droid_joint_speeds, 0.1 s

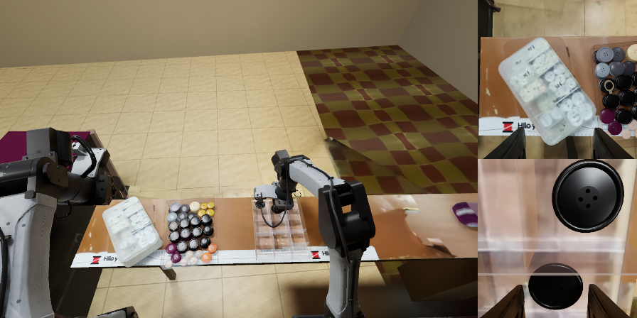R joints 13 121 90 -58 -7 -77, 384 -167 31, -2 12 -99, 100 0 -2, 42. L joints 14 78 98 -83 5 12, 279 327 305, 46 1 -89, 0 -100 -1, 43. Camera -53 -2 815, 65 -3 -76, -3 -100 1

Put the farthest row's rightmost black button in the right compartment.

[0.01, -0.43, -0.03, -0.09, 0.01, 0.06, 0.56, 0.00, 0.00, 0.00, 0.00, 0.00, 0.00, 0.57]
